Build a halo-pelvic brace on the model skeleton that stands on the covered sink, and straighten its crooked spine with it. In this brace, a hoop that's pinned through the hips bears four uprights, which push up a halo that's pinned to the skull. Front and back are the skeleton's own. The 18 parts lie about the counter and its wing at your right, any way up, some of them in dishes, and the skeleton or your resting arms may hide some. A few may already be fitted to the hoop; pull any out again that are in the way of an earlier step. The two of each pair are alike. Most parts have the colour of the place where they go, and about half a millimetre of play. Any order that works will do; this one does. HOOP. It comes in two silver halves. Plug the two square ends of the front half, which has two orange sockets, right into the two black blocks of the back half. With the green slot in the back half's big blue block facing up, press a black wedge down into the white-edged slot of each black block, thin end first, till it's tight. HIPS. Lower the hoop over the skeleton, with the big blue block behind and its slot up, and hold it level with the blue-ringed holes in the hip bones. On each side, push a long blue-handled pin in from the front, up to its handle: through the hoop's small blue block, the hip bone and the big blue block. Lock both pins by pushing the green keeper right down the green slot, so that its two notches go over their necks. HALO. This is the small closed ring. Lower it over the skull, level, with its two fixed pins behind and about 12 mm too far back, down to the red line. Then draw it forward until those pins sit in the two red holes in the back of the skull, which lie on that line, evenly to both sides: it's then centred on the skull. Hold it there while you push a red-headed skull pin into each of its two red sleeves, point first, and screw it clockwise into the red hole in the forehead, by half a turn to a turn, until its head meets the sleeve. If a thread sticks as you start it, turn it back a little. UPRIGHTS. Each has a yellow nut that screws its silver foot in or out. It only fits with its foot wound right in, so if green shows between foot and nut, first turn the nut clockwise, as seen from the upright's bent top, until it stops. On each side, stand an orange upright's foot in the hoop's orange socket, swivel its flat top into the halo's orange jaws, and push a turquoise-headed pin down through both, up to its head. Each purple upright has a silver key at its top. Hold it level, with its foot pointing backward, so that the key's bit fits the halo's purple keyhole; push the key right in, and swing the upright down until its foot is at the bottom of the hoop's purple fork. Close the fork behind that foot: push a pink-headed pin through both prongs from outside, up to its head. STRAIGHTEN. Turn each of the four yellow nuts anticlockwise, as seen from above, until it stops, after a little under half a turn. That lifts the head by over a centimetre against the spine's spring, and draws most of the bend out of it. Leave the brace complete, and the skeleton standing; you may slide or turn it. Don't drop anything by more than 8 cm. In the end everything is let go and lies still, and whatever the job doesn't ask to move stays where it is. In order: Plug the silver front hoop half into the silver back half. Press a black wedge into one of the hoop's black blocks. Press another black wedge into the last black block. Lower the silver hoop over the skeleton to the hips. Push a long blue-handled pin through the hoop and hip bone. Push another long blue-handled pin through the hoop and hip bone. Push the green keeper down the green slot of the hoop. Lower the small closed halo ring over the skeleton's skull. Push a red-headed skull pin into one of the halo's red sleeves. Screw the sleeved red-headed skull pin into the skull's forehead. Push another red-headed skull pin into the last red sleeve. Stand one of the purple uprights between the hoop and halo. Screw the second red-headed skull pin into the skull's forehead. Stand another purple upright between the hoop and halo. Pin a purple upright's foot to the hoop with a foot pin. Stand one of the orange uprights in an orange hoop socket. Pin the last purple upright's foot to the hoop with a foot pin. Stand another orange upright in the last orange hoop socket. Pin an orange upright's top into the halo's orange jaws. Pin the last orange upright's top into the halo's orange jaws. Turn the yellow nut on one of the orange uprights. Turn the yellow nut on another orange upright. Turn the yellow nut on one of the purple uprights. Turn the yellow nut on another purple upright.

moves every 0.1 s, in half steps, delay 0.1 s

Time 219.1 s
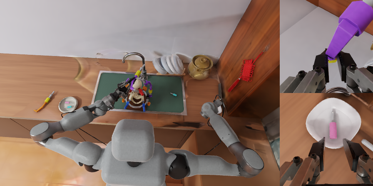C556 R647791404546581537561501421031e632714287 L491711424575466557555579474012e361728332

L402562579490500495490
L410572583492500495490e504526500
L424580586492498495490e513538517
L434578587492498495490
L462566579494500496490
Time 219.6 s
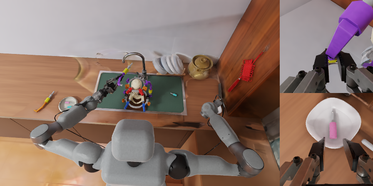C556 R647791404546581537561501421031e632714287 L470726443574466558559574467012e361731330

L480556576
L505544568
L519538565498500500490e539554543
L530532558e543558541
L530526558
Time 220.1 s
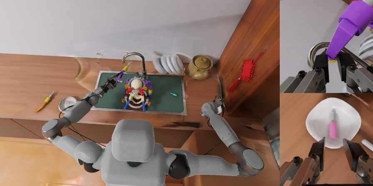C556 R647791404546581537561501421031e632714287 L470738460575467558559573465012e368740341

L531520540
L534512522
L525502510
L516500505e512520503
L506498504e508518497
